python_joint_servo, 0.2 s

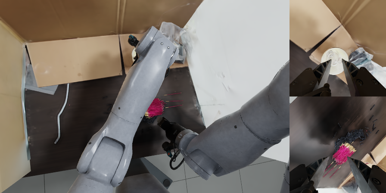R joints 18 -85 -85 -140 51 36 -42, 216 -141 75, 38 16 -91, 61 70 38, 49. L joints 56 -111 -67 -63 -79 9 84, 505 -78 97, 31 -4 -95, 74 -61 27, 29. Camera 271 68 713, 9 -22 -97, -10 -97 21
right.servo_j([0.322, -1.476, -1.490, -2.451, 0.892, 0.622, -0.741])
right.gripper.move(0.049)
left.servo_j([0.985, -1.934, -1.165, -1.094, -1.382, 0.157, 1.473])
left.gripper.move(0.029)

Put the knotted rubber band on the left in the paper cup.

right.gripper.move(0.050)
left.servo_j([0.932, -1.918, -1.181, -1.027, -1.470, 0.160, 1.479])
left.gripper.move(0.000)
